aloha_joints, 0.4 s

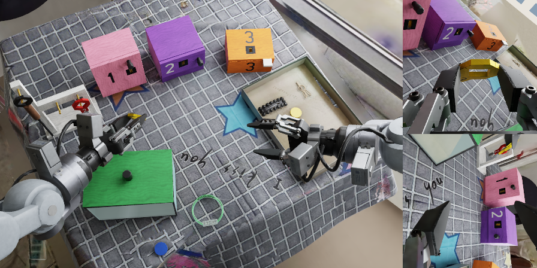R joints 26 18 -96 110 -6 22 5, 428 -102 184, 38 83 -41, 53 17 83, 70. L joints 146 26 -73 -109 -110 -21 6, 523 140 184, 68 -65 -35, -45 -74 50, 40. Camera 109 68 987, 40 -7 -92, -17 -99 0
[2.556, 0.446, -1.278, -1.903, -1.912, -0.365, 0.109, 0.40, 0.457, 0.311, -1.679, 1.914, -0.098, 0.381, 0.079, 0.71]

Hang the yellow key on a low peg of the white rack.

[2.618, 0.314, -1.338, -1.918, -2.276, -0.431, 0.047, 0.29, 0.337, -0.125, -1.590, 2.204, 0.272, 0.134, -0.167, 0.71]
